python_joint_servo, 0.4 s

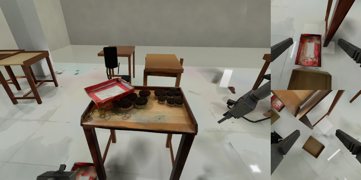R joints 166 -63 -81 -48 23 115 -59, 661 -469 108, 30 28 -91, 68 -74 0, 75. L joints -79 -88 103 -93 17 39 -20, 579 400 -233, 70 2 -71, 0 -100 -3, 92. Torso joints 428. Base. Camera 136 -2 578, 87 0 -49, 0 -100 0
right.servo_j([2.891, -1.102, -1.420, -0.844, 0.408, 2.010, -1.024])
right.gripper.move(0.075)
left.servo_j([-1.377, -1.540, 1.790, -1.621, 0.289, 0.679, -0.357])
left.gripper.move(0.092)
torso.move(0.428)
base.move(0.000, 0.000, 0.000)

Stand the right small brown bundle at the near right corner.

right.gripper.move(0.074)
base.move(0.018, -0.010, 0.038)
